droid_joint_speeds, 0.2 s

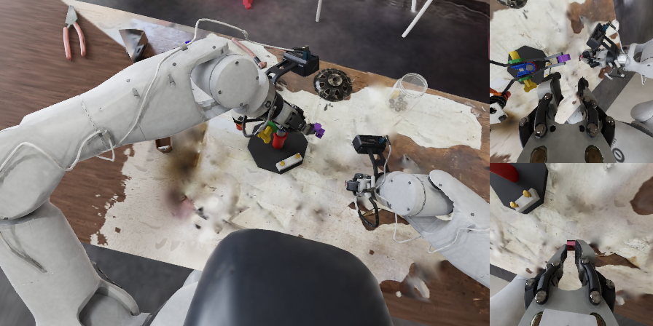R joints 55 -34 -48 -116 39 28 46, 417 -205 106, 30 26 -92, 26 -95 -18, 14. L joints 129 64 -150 -86 -67 6 -49, 461 -30 289, 16 -63 -76, -54 -70 46, 29. Camera 159 27 868, 31 7 -95, 22 -98 0

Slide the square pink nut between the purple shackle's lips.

[0.08, 0.40, -0.03, -0.21, -0.36, -0.49, -0.28, 1.00, 0.00, 0.00, 0.00, 0.00, 0.00, 0.00, 0.00, 0.75]
